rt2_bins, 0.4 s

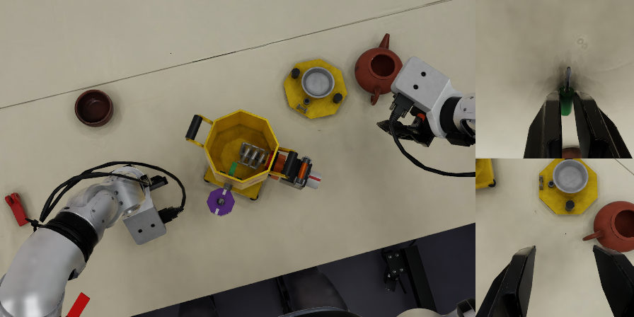R 307 -237 133, 42 41 -81, 70 -71 1, 47. L 312 170 13, 26 4 -96, -19 98 -1, 10. Camera 139 34 833, 21 -5 -98, -22 -97 0

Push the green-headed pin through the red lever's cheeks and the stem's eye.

0 126 131 130 134 131 131 132 128 128 132 128 128 129 255
